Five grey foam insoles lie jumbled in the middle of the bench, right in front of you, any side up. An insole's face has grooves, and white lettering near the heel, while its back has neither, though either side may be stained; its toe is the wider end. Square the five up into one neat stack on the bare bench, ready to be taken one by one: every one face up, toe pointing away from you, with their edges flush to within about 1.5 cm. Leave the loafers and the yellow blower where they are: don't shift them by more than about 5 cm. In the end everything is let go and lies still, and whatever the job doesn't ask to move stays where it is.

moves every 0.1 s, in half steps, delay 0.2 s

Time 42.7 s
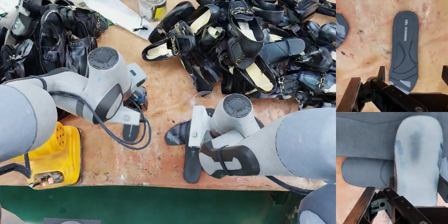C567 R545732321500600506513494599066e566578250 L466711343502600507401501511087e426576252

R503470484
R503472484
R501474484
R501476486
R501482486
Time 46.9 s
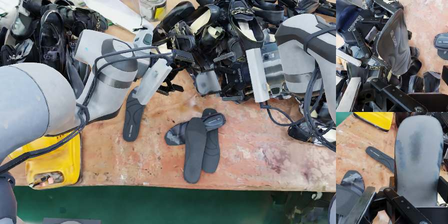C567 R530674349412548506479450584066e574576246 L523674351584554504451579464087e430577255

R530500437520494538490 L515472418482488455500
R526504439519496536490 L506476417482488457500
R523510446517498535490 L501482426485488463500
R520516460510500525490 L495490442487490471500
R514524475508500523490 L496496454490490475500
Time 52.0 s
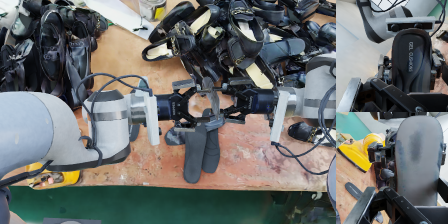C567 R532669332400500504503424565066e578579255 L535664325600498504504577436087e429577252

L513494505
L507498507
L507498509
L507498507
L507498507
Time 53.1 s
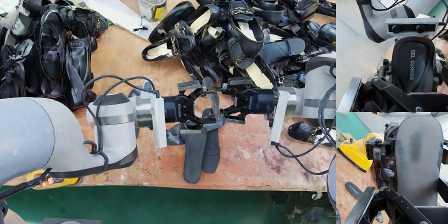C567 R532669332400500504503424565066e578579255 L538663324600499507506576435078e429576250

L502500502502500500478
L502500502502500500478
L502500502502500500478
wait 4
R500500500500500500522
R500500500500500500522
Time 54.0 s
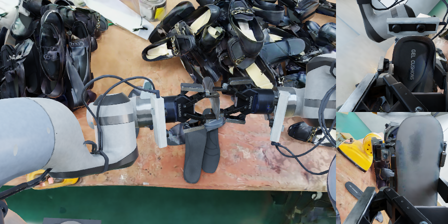C567 R532669332400500504503424564066e578579255 L538663324600499508506576435061e429576250

R500502500500500500522
R500502500500500500517
R500500500500500500505 L498504500
L498506500
L498506500
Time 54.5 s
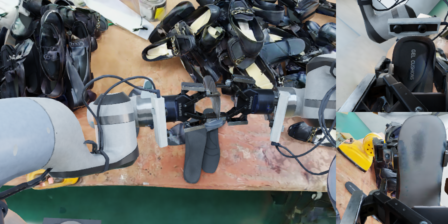C567 R532669332400500504503424564087e578579255 L538662325600498508506576436061e429576250

L498506500
L498506500
L498504500
hold
hold
R522502500502500496500 L478500498503500506490
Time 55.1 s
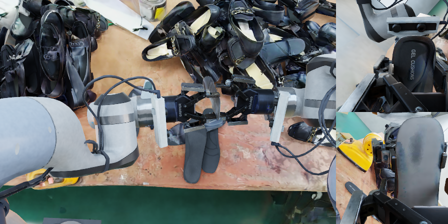C567 R532669332400500504503424564087e578579255 L538663325600499508506576435061e429576251

R544502500503500490500 L458500498505500512490
R557510507508500475500 L440506498512500525490
R560514517513500463500 L425508493521502536490
R543522528516498452500 L413512490526504544490
R523528534515494448500 L406516487527504548490
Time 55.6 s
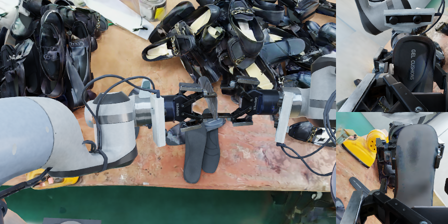C567 R537671332400506505498423563087e579578253 L535666326599506509501578437061e428576250

R501540536513492449500 L402526487527506548490
R485552538511490449500 L401538489525508548490
R480542528507492463500 L424528487515506535490
R474548523505490465500 L427534491513508535490
R474554521505492463500 L427542491513508537490
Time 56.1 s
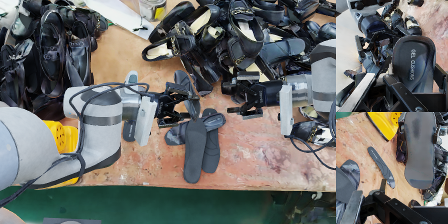C567 R542678337407536506473420554087e578576246 L521673328594533510475584452061e422574241

R480550518503492468500 L433540492511508533490
R473554513503492466500 L429542495511508533490
R470558505503492466500 L425548495511510535490
R472556503503492468500 L427544497511510533490
R467562491503492466500 L425550497511510535490
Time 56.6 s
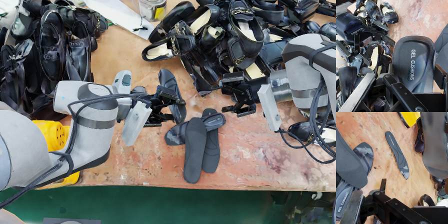C567 R538687341416555505454425548087e575576246 L510682329585551510456581461061e421574239

R466568481503490464500 L424556499511510537490
R468564479501492466500 L430554499509510535490
R467566469501492466500 L428560501509512537490
R468568463501490464500 L426568503508514539490
R472564460501492468500 L432566504507512537490
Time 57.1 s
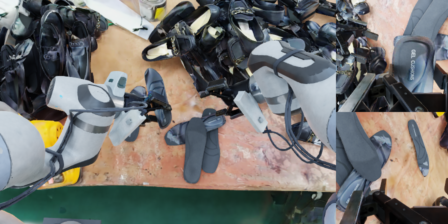C567 R533699340430571504436435542088e572576246 L498692330573567511438573471061e421574239

R473566452501490466500 L432572506506512538490
R475568444501490464500 L430576508506514540490
R479562448501490466500 L436568508505514536490
R478562440501490466500 L436568508504514538490
R480566434501490464500 L437570510504516540490
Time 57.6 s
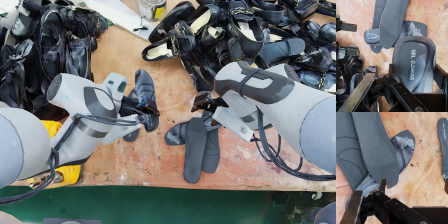C567 R529711334448585503421450535088e568576246 L487704332558581510421559481061e423575243

R482558439499490468500 L445560509503514536490
R484560433499490464500 L445562509504514538490
R486564431498488462500 L445564511504516542490
R489556443497490468500 L455552508503512534490
R488560441497490466500 L457554508502514538490
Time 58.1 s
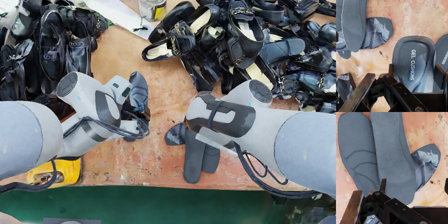C567 R527721323468595502409469528088e565576245 L477715333539592509408540492061e427576250

R493562442496488462500 L456554506502518540490
R494552454497492470500 L464542505501514532490
R492552459495490466500 L469540507501514534490
R495550466494488462500 L469540507500518538490
R498542478495492468500 L473540511499514536490
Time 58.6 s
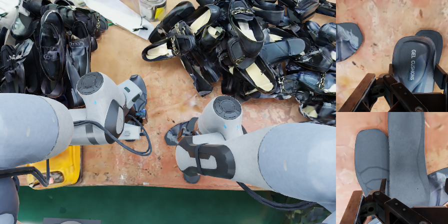C567 R526729314490599501403489520088e562577246 L471724334518598507402518504061e430578257

R497534484494498480500 L481540510498510526490
R498524496493500491500 L487538507498506520490
R502518504493502493500 L488534503497504516490
R502516504493502493500 L488522503497502512490
R502516502493502493500 L488518505499500508490
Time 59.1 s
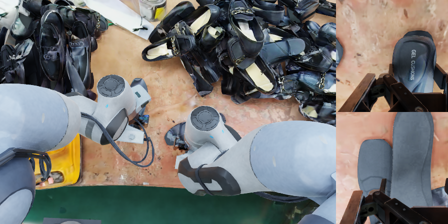C567 R526732310502600502401501516088e561578248 L468731335502600507401501513061e433580263

R498514500493502495500 L488516505499500506490
R496512500 L486518505
R498508500 L488520505
L488516505
L489512507
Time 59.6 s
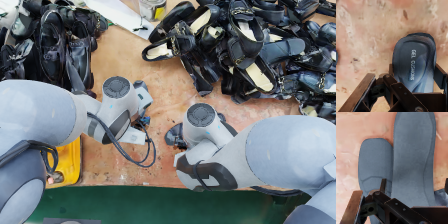C567 R526734310505600499401505516088e559578251 L468734335500600505401499513061e435582266

R502496498 L491508507
R502494498 L491504507
R502494498 L491502507
R502494498 L491502507
R502494498 L492502505
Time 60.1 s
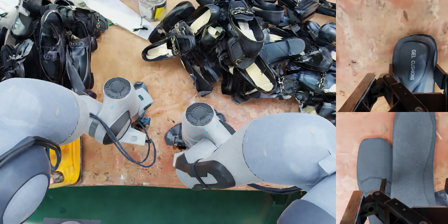C567 R526735311505600498402505517088e559579252 L468736335499600505401499514061e436582267

R502494498 L496502502
R502494498
R502494498
R502494498
R502496496
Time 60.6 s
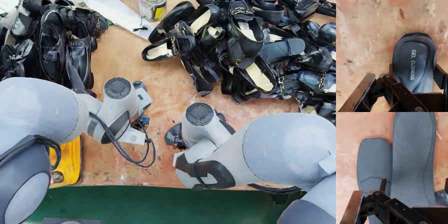C567 R526735311505600499402505517088e559579252 L467736335498600506401497513061e436583267

R502498496
R502500496
R502502496
R502502496
hold
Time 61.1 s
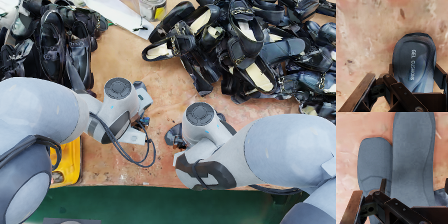C567 R526734311505600499402505517088e559578251 L467736335498600506401497513061e436583267

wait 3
R498508502 L500500498500500496490
R500516504 L500500498501500494490
R500522504 L500500496499500492490
R500522504 L497500492499500492490
R499528506 L497502488497500494490
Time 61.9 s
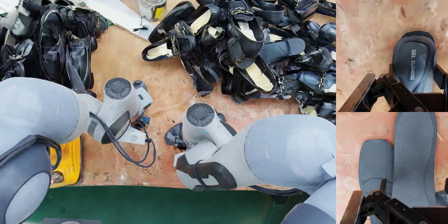C567 R526735310505600499402505517088e559578251 L468736336498600506401498513061e436583267

R499532506 L497502488
R499536508 L499502488
R501536508 L499500490
R501536508 L497498492
R499530508 L498496496
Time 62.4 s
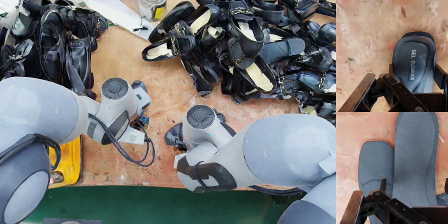C567 R526736309505600499401505516088e559579252 L467736335501600506401500512061e436583268

R499526510 L500496498
R497522510 L500494498
R497520510 L502494500
R497518510 L500494500
R497518510 L500494500
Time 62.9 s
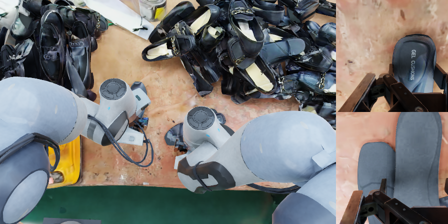C567 R527738309505600499401505516088e558580254 L467737335501600505401501513061e435583268

R497518510 L500494500
R497514508 L500496498
R497508508
R497502506
R496498504
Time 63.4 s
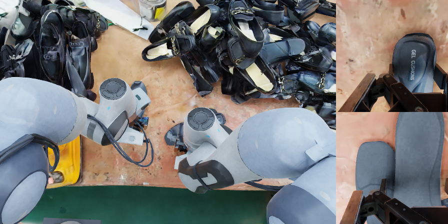C567 R527740310505600499402505517088e557581256 L467736335501600506401501513061e435582267

R498496502
R500496498
R502496498
R502496496
R502496496
R502496496
R502496496
R502496496
R502496496
R502496496500500498492
R502496496500500498492
R502496496500500498489 L500500500500500500518
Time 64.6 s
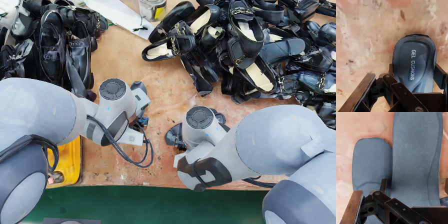C567 R526741311505600499402505517088e556581257 L467736335501600506401501513061e435582267

R502496498 L500500500500500500518
R502496500500500500494 L500478500500500500518
R504498500 L500456500500500500511
R504498500500500500493 L500428500500500500508
L500406500500500500508
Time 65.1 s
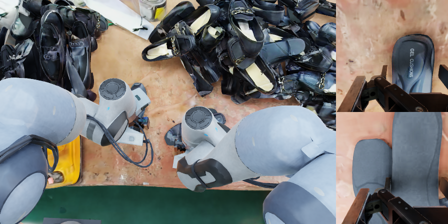C567 R526740311505600499402505517075e556581257 L467735335501600506401501513079e434582266

L500398500502500498508
R502502498500500500495 L500394498
L500396496
L499404494
L500432496
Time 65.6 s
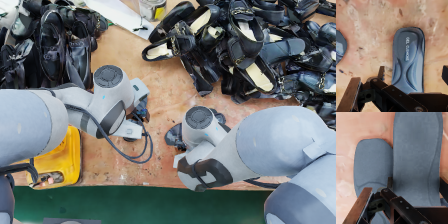C567 R526740311505600499402506517070e557581257 L467720335502600506401501512087e428577254

R500502498500500500490 L500460498
L502486500
hold
L502508502
R500484498 L502506504
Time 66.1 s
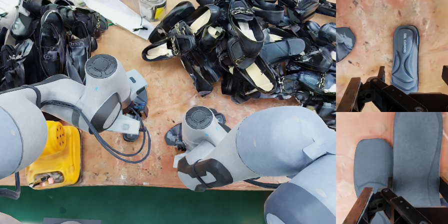C567 R526740311505600499402506517070e557581256 L467708335502600507401501512087e423575244

R500468498 L503504506
R500466500 L501504506
R498456500 L501504506
R496454500 L501504506
R494456499 L501504506
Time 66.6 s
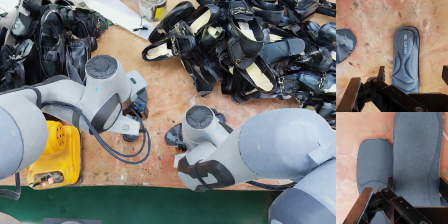C567 R527738311506600499402506517070e558580254 L467708334502600506401501513087e423575244

R492460499 L501504506
R492466497 L501502508
R490470497 L501500508
R490472497 L501500508
R490472497 L501500506
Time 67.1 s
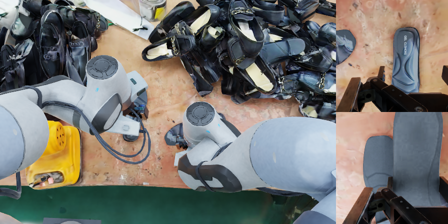C567 R528732311507600500402507517070e561578248 L467709334502600506401501513087e424575245

R488476497 L500500504
R488480497
R488486497
R488490497
R488492497
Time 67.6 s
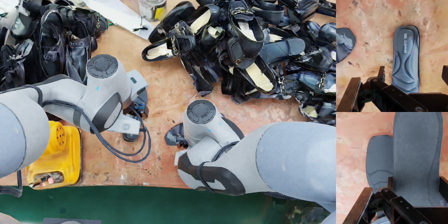C567 R528729311507600500402507518070e562577245 L467709335502600506401501513087e424575245

R488492497
R490492499
R492494503
R496496504
R501498506
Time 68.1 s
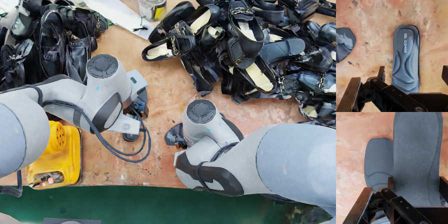C567 R526728310506600499402506517070e562576244 L467709335502600506401501513087e424575245

R501500506
R503502506
R503502506
R503502506
R500502504
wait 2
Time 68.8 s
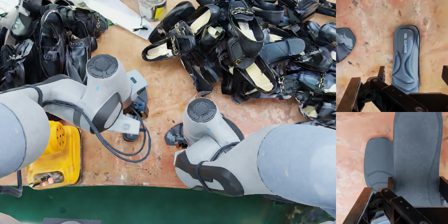C567 R526727310505600499402505517070e563576244 L467709335502600506401501513087e424575245

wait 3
R495478513499498516490 L509486505499500486500
R492452525501498532490 L519472508497502470500
R488434547504496540490 L534462517496502460500
R492420565508496541490 L540454524496500460500
R494424563509498535490 L544452522497500466500
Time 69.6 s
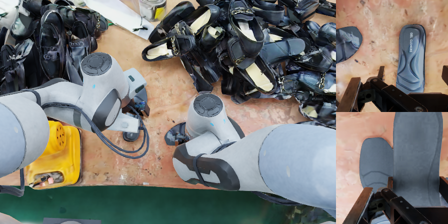C567 R524725312496600497401497516070e563576243 L470708335511599505401510513087e424575245

R490428563507498533490 L558452519497500466500
R484432564505498534490 L570452514495502466500
R480436566503498534490 L574454513493502465500
R481436572503498534490 L578456515493502465500
R483436576503498536490 L582456518493502465500
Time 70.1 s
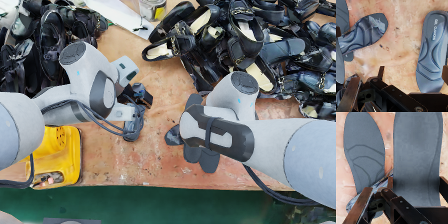C567 R523713325473596500405473514070e568575239 L478701341534594505406533512087e423575246

R487442576503498534490 L580462519493504467500
R491444577503498534490 L588462518491504465500
R497446579503498536490 L592462516491504463500
R502458570503500530490 L582466513491504467500
R512460565501500532490 L583464506493504465500
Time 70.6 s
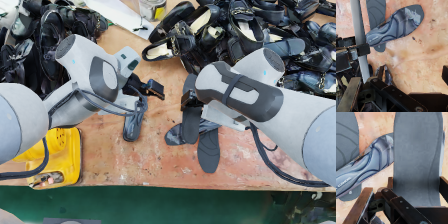C567 R520699337450587502414451511070e570575241 L492693343554584502417554511087e424575248

R518458561501500534490 L586460500492504461500
R517468549501500528490 L574464497493504467500
R526464540503500532490 L575460489493504463500
R529460531503500536490 L579456483490504459500
R526472520501500528490 L563464482493504467500
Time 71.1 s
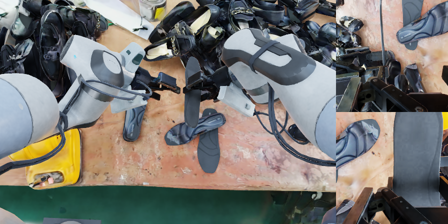C567 R520689346432573502427432509070e571576245 L506686344572569500431572510087e427576251

R535468509501502532490 L562464472493504465500
R540466498501502536490 L565460464492504461500
R544462480502502542490 L568456450492506453500
R553462467502502546490 L564458436491506451500
R554470451502502546490 L554462429489506451500
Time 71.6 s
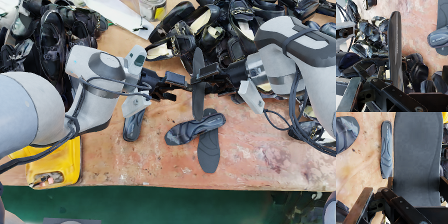C567 R524679348416554503446416505070e573576247 L518679341587549497451587508087e428577253

R547478443502502544490 L543468428490506453500
R533492449501504534490 L530474439493504463500
R522500454499504530490 L525478447493504467500
R514504459498504526490 L524480454493504469500
R510506461496502524490 L522480456493504470500
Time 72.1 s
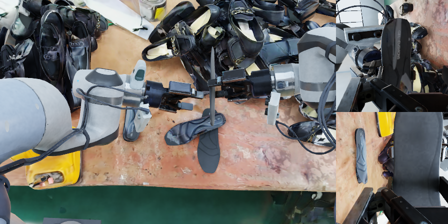C567 R532670340404528504472404501070e577577247 L527673331597522494478597505087e429577254

R511510467496502520490 L519486462494504474500
R508514473496504518490 L517490468494504476500
R504516480496504518490 L520490472494506476500
R500516482496504518490 L520490476494506476500
R498518482496502518490 L520492478494504476500
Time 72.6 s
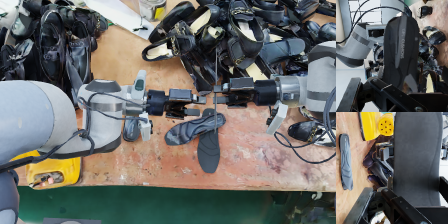C567 R533667335401512504487401499070e577577249 L530670326600507493494600503087e430578257

R501520484496502518490 L520492478494504476500
R503520488493502515490 L516494480496504482500
R505522489493504507490 L512494483497504488500
R505522493492504503490 L509494487497504492500
R505518493494502501490 L507490487497504494500
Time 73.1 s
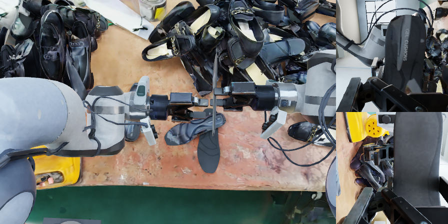C567 R532667333400500503500400497070e577578254 L532670324600495492506600501087e433580261

R505516493494502499490 L507490487498504496500
R505516493492502499490 L507490489498504496500
R505516493492502499490 L507494489
R503514494494502499490 L505496491
R499510494 L503500494
